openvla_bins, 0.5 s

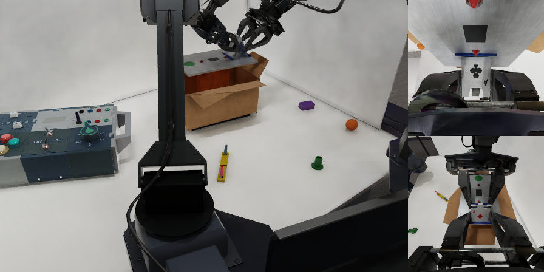R 117 -272 1067, -71 71 6, -44 -50 74, 43. L 77 -261 1051, 71 33 62, -43 -50 76, 43. Camera 586, 0 -83 -56

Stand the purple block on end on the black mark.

128 128 128 127 127 129 218 129 127 128 129 128 128 219
